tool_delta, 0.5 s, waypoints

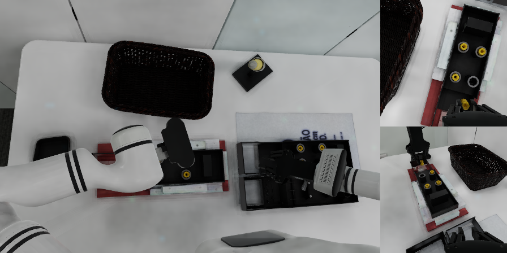R 306 749 79, -66 71 25, 36 0 93, 15. L -20 751 58, 0 100 1, 30 1 -95, 15. Camera 858, 13 97 22, 99 -14 0

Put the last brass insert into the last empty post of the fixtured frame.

R500500500500500500501 L527519510499500501485
